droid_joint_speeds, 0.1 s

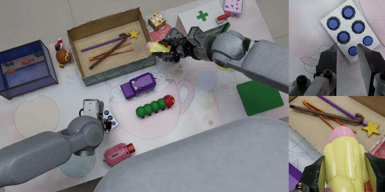R joints -39 38 -29 88 42 -16 -11, 481 -137 162, 47 53 -70, 75 -67 -1, 42. L joints 16 -47 74 -102 -96 17 -49, 308 125 78, 25 -10 -96, -34 -94 1, 22. Camera 99 33 1221, 21 -7 -97, -31 -95 0

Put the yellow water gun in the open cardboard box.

[0.23, 0.39, -0.03, -0.22, -0.05, -0.20, 0.02, 1.00, 0.00, 0.00, 0.00, 0.00, 0.00, 0.00, 0.00, 0.75]
